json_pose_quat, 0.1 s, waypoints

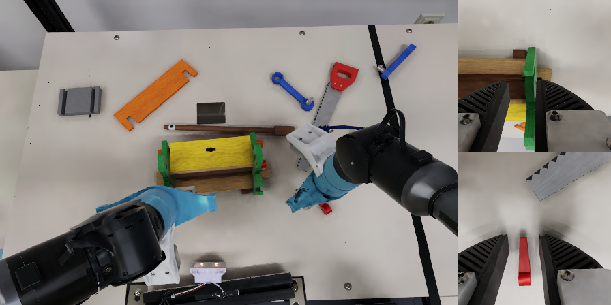R 238 -203 13, 3 2 -100, 50 -86 0, 31. L 224 63 88, 38 -1 -93, -7 100 -3, 27. Camera 105 -31 619, 34 -1 -94, -3 -100 0
{"right": {"position": [0.238, -0.203, 0.013], "rotation": [0.007, -0.965, -0.261, -0.016], "gripper": 0.031}, "left": {"position": [0.224, 0.063, 0.088], "rotation": [0.191, -0.036, 0.981, -0.010], "gripper": 0.027}}

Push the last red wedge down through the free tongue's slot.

{"right": {"position": [0.236, -0.204, 0.009], "rotation": [0.007, -0.965, -0.263, -0.014], "gripper": 0.000}, "left": {"position": [0.224, 0.064, 0.088], "rotation": [0.190, -0.034, 0.981, -0.011], "gripper": 0.026}}
